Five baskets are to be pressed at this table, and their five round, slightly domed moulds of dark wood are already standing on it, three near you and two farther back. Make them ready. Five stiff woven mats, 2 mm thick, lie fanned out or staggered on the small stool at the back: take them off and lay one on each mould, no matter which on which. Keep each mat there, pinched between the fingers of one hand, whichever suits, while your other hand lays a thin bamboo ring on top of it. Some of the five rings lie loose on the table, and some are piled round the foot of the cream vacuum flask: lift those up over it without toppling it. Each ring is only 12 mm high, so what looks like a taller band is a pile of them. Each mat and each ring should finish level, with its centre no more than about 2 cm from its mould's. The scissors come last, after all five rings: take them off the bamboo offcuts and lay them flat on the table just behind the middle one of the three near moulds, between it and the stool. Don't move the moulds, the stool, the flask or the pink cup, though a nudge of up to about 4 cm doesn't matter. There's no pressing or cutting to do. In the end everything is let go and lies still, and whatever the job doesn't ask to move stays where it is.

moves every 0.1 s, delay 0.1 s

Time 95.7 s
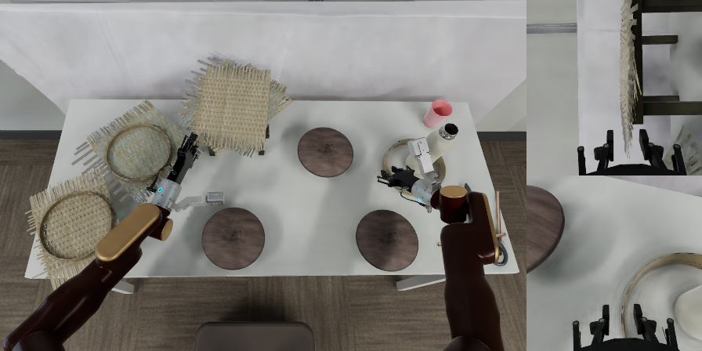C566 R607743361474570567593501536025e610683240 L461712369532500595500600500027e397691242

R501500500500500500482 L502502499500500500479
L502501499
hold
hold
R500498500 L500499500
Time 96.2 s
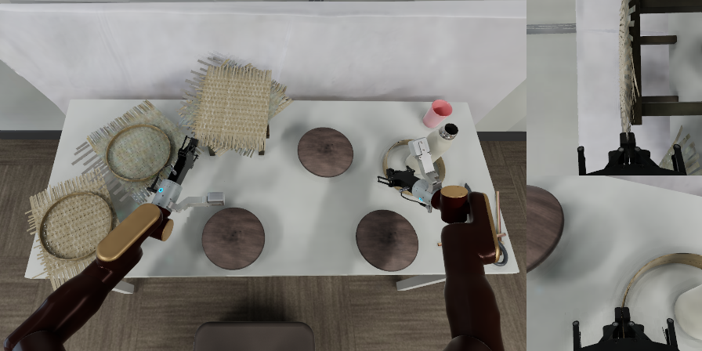C566 R607743361474570567593501536002e610683240 L461713369532500595500600500002e397691242

R500495500 L500497500
R501489500 L500492500
R501483501 L500488500
R501481501 L499486501
R500482501 L499487501
R501489501 L499491501
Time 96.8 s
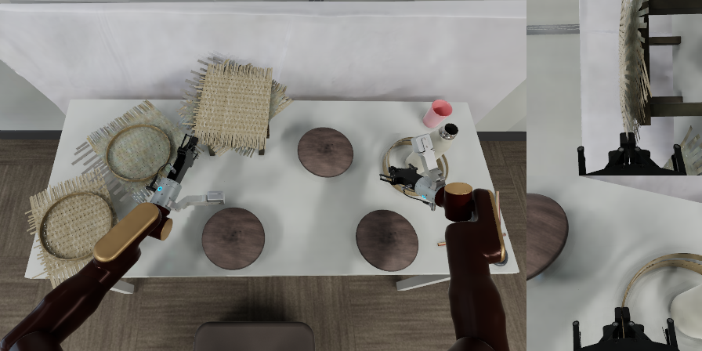C566 R607738361474570566593501536002e611682239 L462709369533500595500600500002e396691242

R501494501 L500495501
R500497501
R500498500
R500498500
hold
hold
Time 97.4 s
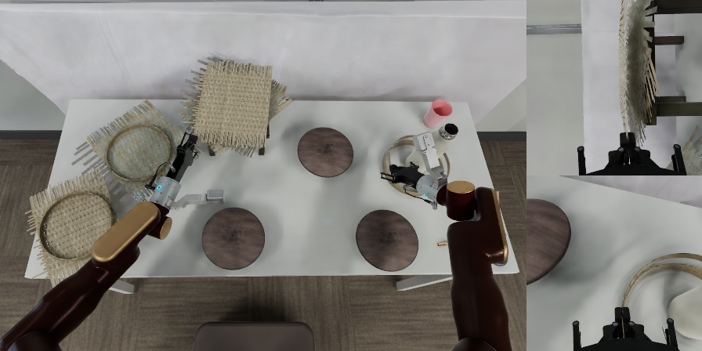C566 R607736361474570567593501536002e612681239 L462708369532500595500600500002e396690242

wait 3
R500496501 L503499497
R500492503 L506499494501501501499
R499479506 L513498486
R499470507 L517498480500500502499
R499463508 L520498479
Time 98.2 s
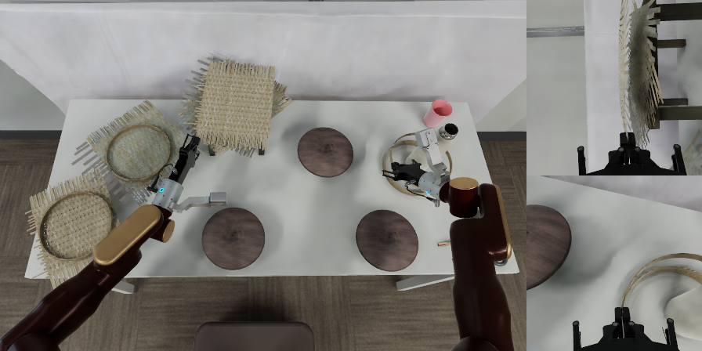C566 R607731362474570566594501535002e613679240 L465706366532499595499600501002e396690241

R499461507502500500499 L518498482501501502498
R499464505 L515499485
R499464503503500501499 L516501486
R499462503504499501499 L517501487
R500460502504499501499 L518501487500502501499
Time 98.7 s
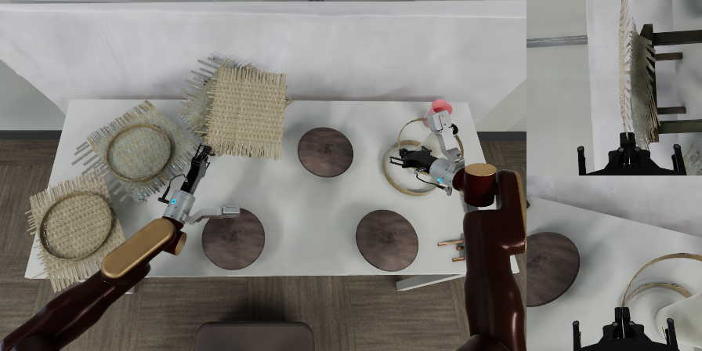C566 R607713364473568568594501535002e615675241 L473705359532499595497600502002e396691240

R499474501 L512502492
R499474501 L513503493
R498468501502500501499 L516503492
R500459502504500500499 L520503490501501500499
R500473501 L513503493
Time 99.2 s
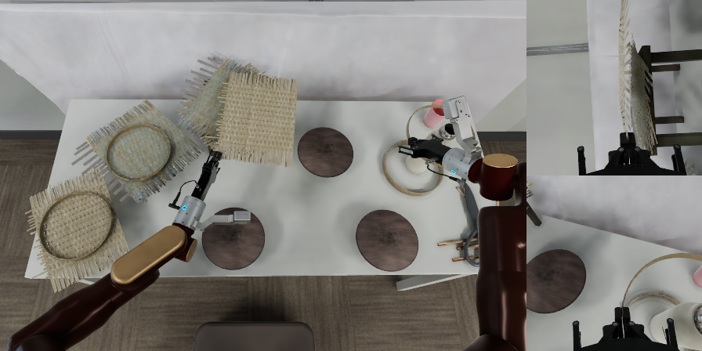C566 R606698364472565571593501536002e617671241 L480705355534499594496600503002e398693240

R493475502502500501499 L516504494
R485471503502499501499 L521505494
R486473504503499500499 L520506494501501500499
R480482504 L520506495
R472488505501499500499 L525508495501501500498
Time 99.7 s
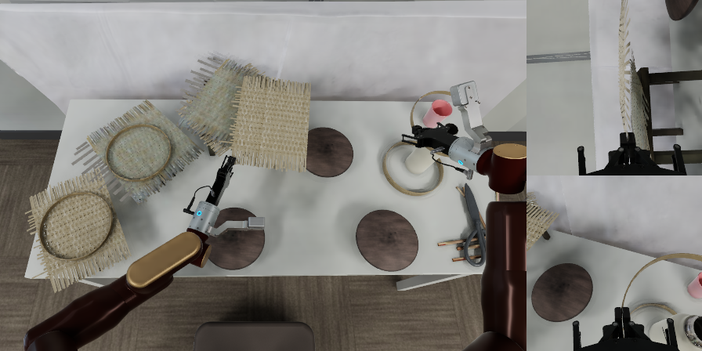C566 R603686365472563573594500535002e617669243 L489706352534497594496600504002e404697242

R464491506502498500498 L531509493
R464496506 L529508494502501500498
R463503505500498499498e492507508 L530507494
R463506504e492505508 L530509495
R466510504 L530508495501501500499
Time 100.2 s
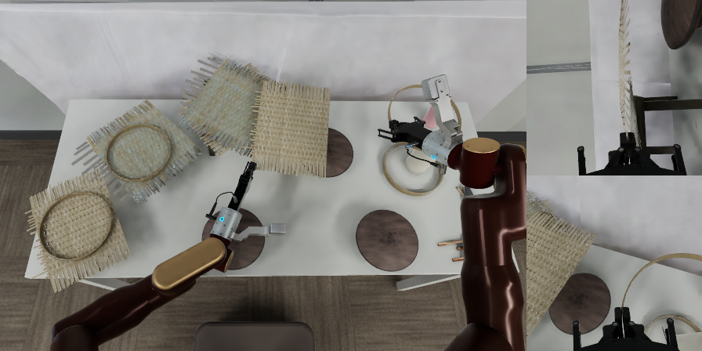C566 R587684367472562573593499536002e612673247 L504709350535495593497600506002e414701245

R465513504 L530508494502501500499
R467518502499499500498 L529508494
R469519502 L530509494502501500499
R469520502498499500498e490508506 L530508494e526508498
R470520502e491506506 L529509494501501500498
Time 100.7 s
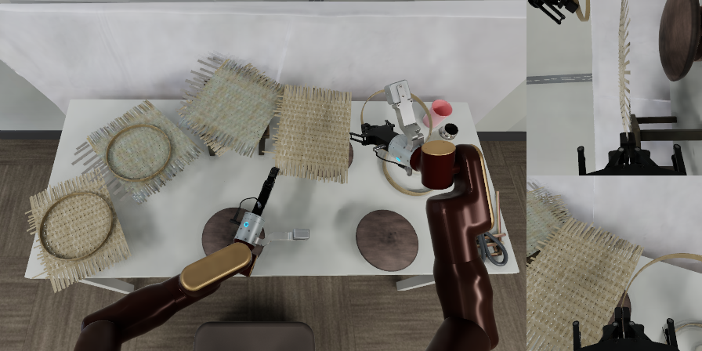C566 R571691368473563572593498537002e606680250 L519712347536492593498600510002e426705247

R471520502499499499498 L528511493
R469522502498499500498 L528512493
R469523501 L525514492497498500498
R471523501497500499498 L520516493495495500498
R472524500497500499498e489505507 L511518493493494500498
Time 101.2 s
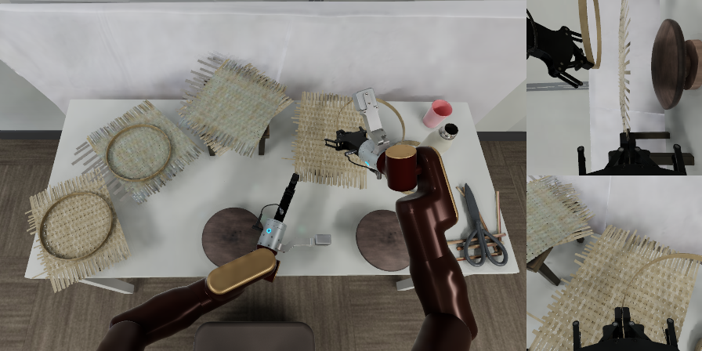C566 R558701369473566570593499537002e599684253 L532717345534493594498600508002e439708246

R471524500497500500498e490503506 L503520494492494500498
R474524501497500499498 L499519496494495500498
R471523501497500500498 L499516497495496500498
R473524500497500500498 L498514498497497500498
R476524500496500500498e489503506 L499512498498498500498
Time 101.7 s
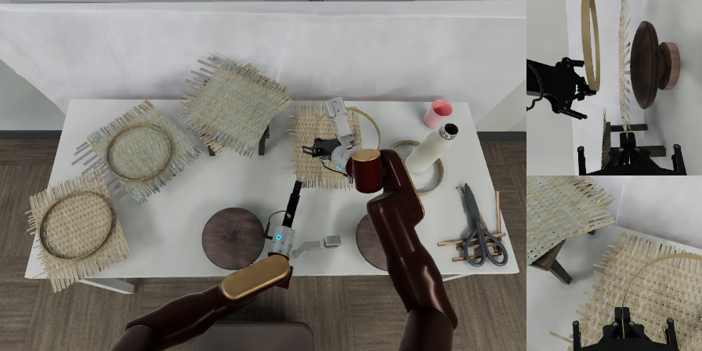C566 R545713369475570567593500536002e592688256 L534725343526503597499600497002e446709244

R486515500e498497505 L499508499
R489511501 L499506500
R490513501499500499498 L499507500
R490512500 L500507499
R492511500 L500504499
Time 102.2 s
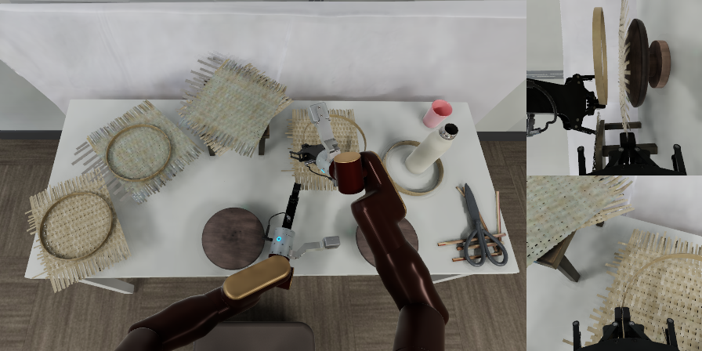C566 R538721369475572564593501536002e589689258 L533729343524505597499600496002e448710243

R494511501e503495502
R494510499e505494503
R500508500
R499507501
R498508501 Le498498505
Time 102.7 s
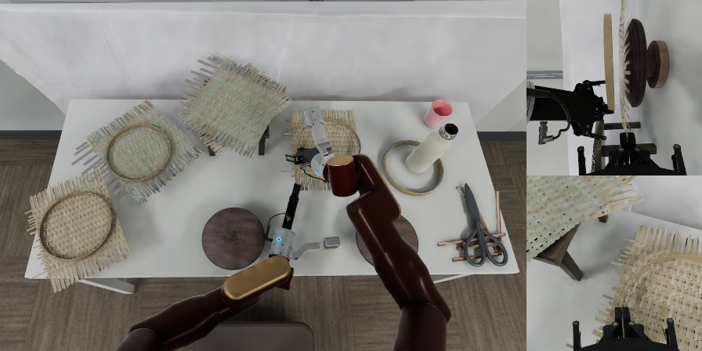C566 R536725369475572564593501536002e589688258 L533729343524504597499600496002e448710242

R498509500 Le498498505
R498509500e504495502
R498508499e505494503
R502503501
R501502500
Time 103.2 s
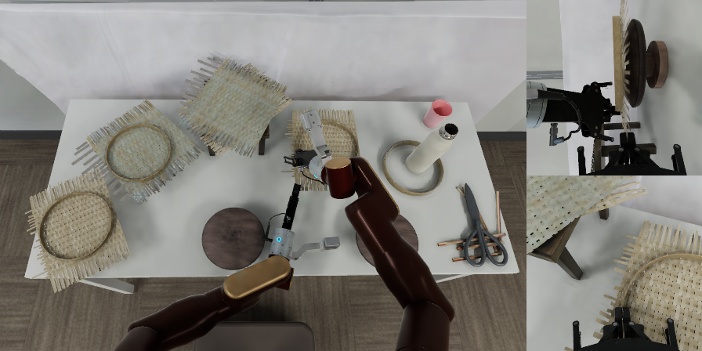C566 R535728369474572564593501536002e590687258 L533729343524504597499600496002e448709243

R501502500
hold
hold
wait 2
R501501500499500500514
R501501500499500500510
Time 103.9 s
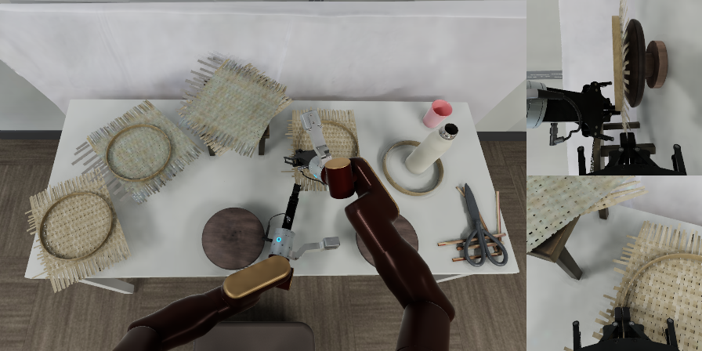C566 R535729369475572564593501536003e590686259 L533730343524505597499600495002e447709243

R500499500500500500515
R498497500500500500508
R499492499500500500506
R499488499e506492503
R505481500501501501500e510489502
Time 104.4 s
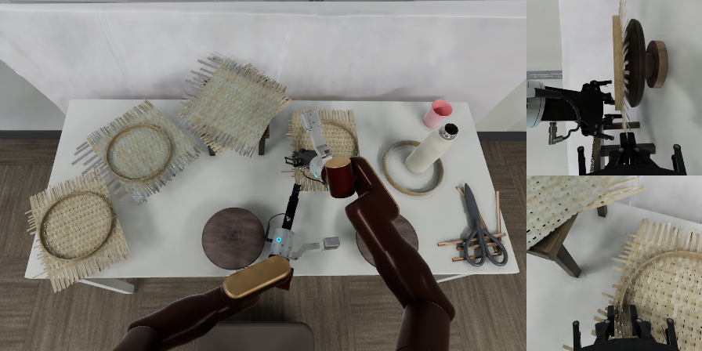C566 R535728368475573563593501536020e591686259 L533730343524505597499600495002e447709243

R513477501
R522479502501503500505 L501499500500500500514
R530481504501506500505 L501499500500500500512
R535487505501506500505 L500500499500500500524
R535491505502506501500e516490494 L500500499500500500516
